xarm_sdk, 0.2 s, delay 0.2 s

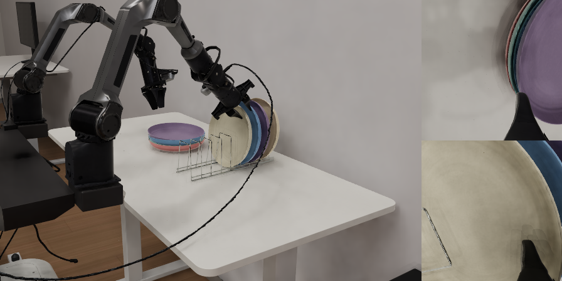R 513 -118 182, 75 26 -61, 67 -34 67, 28. L 437 302 129, 6 -32 -95, 11 -94 32, 40. Camera -292 -1201 498, 51 81 -29, 84 -54 0
right.set_servo_cartesian([512.5, -118.4, 181.9, 132.7, -25.0, 87.8])
right.set_gripper_position(243)
left.set_servo_cartesian([437.0, 301.8, 128.9, 161.3, -1.2, 6.9])
left.set_gripper_position(338)

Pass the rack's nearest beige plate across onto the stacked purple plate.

right.set_servo_cartesian([512.8, -118.3, 182.3, 132.7, -25.0, 87.8])
right.set_gripper_position(0)
left.set_servo_cartesian([437.0, 302.4, 128.8, 161.3, -1.2, 6.9])
left.set_gripper_position(344)
